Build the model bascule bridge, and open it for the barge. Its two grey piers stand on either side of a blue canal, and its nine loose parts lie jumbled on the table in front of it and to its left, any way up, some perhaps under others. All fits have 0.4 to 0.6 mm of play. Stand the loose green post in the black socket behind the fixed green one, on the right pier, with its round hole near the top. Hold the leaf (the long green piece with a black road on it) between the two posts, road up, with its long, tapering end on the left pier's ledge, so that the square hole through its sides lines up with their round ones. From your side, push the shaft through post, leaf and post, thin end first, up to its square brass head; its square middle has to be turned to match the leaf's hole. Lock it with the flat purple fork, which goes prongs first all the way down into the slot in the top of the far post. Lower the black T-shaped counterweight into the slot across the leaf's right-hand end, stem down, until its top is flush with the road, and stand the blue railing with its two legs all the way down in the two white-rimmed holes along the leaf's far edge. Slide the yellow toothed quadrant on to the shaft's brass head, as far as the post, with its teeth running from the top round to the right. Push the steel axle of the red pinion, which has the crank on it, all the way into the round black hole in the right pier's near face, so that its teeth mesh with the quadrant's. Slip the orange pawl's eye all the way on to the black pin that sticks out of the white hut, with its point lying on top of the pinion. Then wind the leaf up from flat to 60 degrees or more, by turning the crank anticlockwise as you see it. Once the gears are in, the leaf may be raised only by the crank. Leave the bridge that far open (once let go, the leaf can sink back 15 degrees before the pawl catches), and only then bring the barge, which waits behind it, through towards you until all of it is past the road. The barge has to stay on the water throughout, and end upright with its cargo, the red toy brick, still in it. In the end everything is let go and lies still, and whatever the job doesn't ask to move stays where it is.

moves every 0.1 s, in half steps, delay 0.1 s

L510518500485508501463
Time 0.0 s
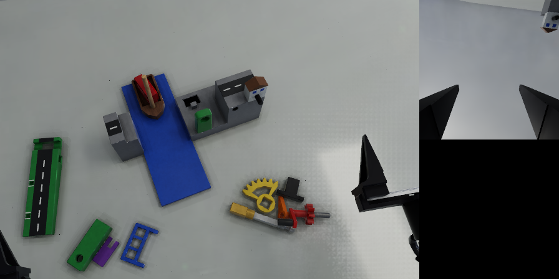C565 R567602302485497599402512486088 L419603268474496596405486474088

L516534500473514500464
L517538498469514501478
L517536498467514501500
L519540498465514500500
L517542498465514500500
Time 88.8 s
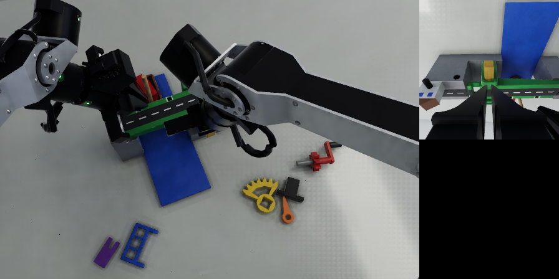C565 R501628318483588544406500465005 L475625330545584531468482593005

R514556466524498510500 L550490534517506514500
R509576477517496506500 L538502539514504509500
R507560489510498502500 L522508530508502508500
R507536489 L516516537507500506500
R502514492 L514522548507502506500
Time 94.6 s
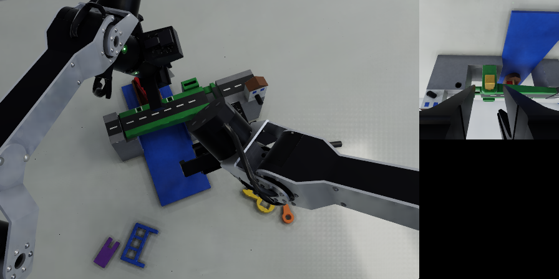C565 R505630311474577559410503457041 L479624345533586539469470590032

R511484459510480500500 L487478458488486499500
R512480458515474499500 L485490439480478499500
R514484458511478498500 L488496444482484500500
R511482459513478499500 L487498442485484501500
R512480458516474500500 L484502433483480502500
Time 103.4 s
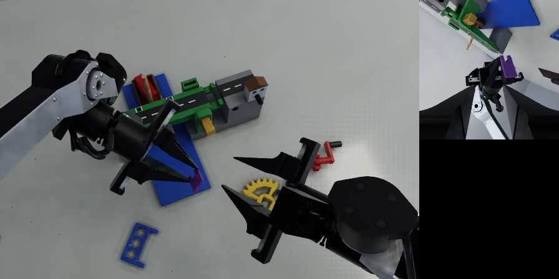C565 R507610289425536555461543419041 L495623293582550473447546429023

L510486509495492495490
L509486504495494495490
L511486507494492492490
L513486507494490492490
L511486507493492494490
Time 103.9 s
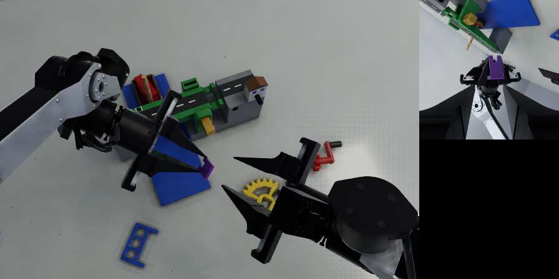C565 R507610289425536555461543419041 L498622296587544476456544422023

L509486504495492495490
L511486507495492495490
L507488504497494495490
L502490500
L498490498
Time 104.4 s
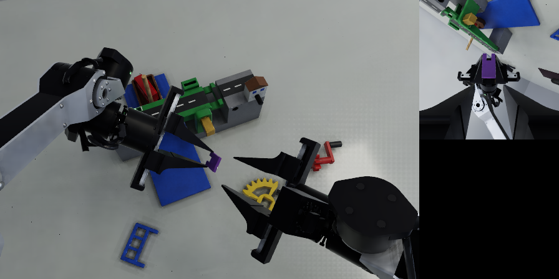C565 R507610289425536555461543419041 L500621298589540479462542418023

L498490498
L498490500
L498492500
L498494500
L498496500
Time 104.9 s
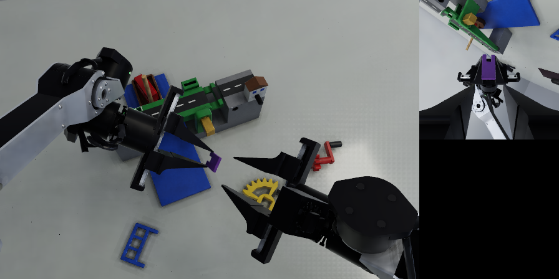C565 R507610289425536555461543419041 L500620297589540479462542418023

hold
hold
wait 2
R492506508
R484512515500500502500
R484516515
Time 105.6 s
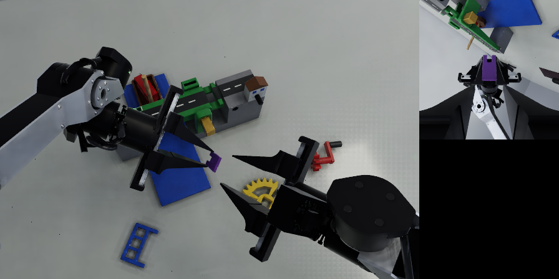C565 R506610291425535556460543419041 L500620297589540480462542418023

R487518511498502500500
R490512506
R490510506
R488506508
R486506507
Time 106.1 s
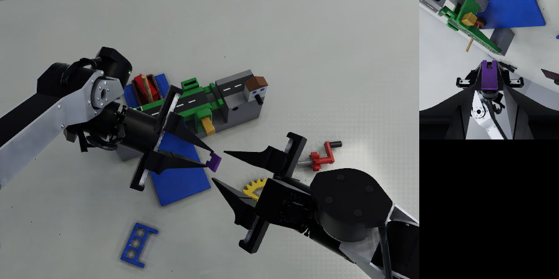C565 R503612293425535556460543419041 L500620297589540479462542418023

R486508507
R491506504
R496504501498500502460
R498502500498500502460
R500502498498500500473
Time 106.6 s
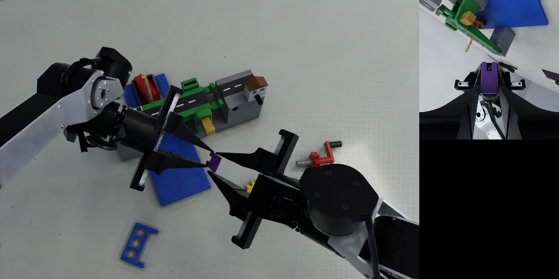C565 R501613294425535556459542419023 L500620297589540479462542418023

R500502500498500500477
R500500500500500500477
R500500500500500500477
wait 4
L500500500500500500515
L500500500500500500515
L500500500500500500512
hold
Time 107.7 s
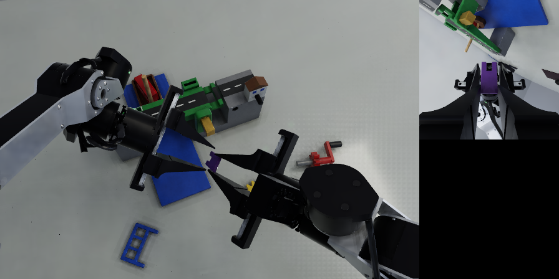C565 R501613294425535556459542419023 L500620297589540479462542418036

hold
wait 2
L474488506
L446476512
L442474522
R493498515494506499490 L437482514511496505500
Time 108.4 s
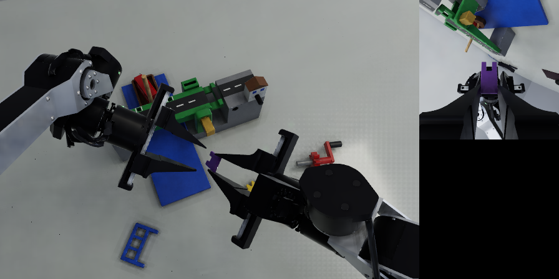C565 R501613294425535556459542419023 L493615298589539479462543418036

R487496530488512497490 L432490501521500509500
R476490550482518496490 L431492488524502510500
R467486562477522495490 L432490485526500510500
R472486551483516494490 L452496485519500508500
R471486555483518494490 L453496483521500509500
